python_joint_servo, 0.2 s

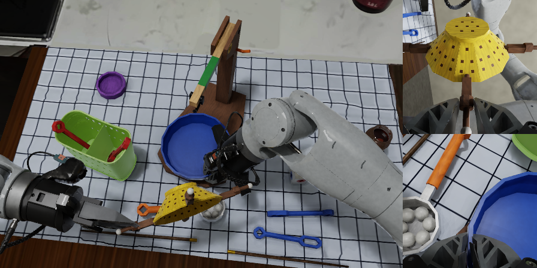R joints -46 -51 29 -101 -2 18 71, 341 -12 51, -13 49 -86, 89 44 12, 5. L joints 157 -2 -121 -118 -107 50 -53, 189 107 225, -17 -98 -8, -3 -8 100, 13. Camera 88 -12 806, 42 3 -91, 8 -100 0
right.servo_j([-0.811, -0.891, 0.500, -1.765, -0.037, 0.315, 1.241])
right.gripper.move(0.005)
left.servo_j([2.745, -0.038, -2.110, -2.068, -1.867, 0.881, -0.917])
left.gripper.move(0.013)

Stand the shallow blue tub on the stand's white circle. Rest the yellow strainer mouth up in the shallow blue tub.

right.servo_j([-0.808, -0.892, 0.493, -1.762, -0.042, 0.318, 1.242])
right.gripper.move(0.030)
left.gripper.move(0.000)
